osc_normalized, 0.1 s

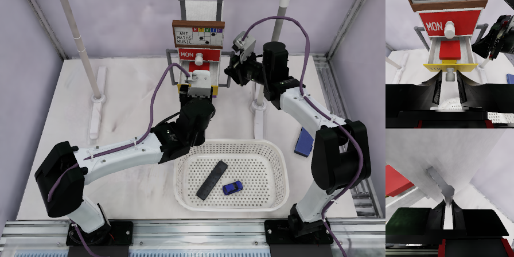R 469 -106 236, 67 68 -28, 73 -68 11, 12. L 345 1 270, 99 -5 -13, -6 -100 -3, 36. Camera -175 0 944, 51 2 -86, 0 -100 -2

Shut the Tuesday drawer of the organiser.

[-0.009, 0.000, 0.001, -0.001, 0.004, 0.000, 1.00, 0.056, 0.004, 0.004, 0.000, 0.005, 0.003, 0.19]
